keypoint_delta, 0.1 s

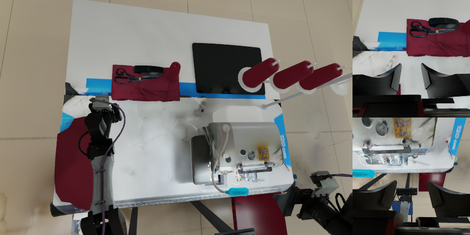R 511 540 -152, 1 88 47, 100 -1 1, 87. L -146 786 202, 2 42 91, 99 -11 3, 57. Camera 852, 20 96 20, 98 -20 0

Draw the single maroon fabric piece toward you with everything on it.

L495501511498487505507487508
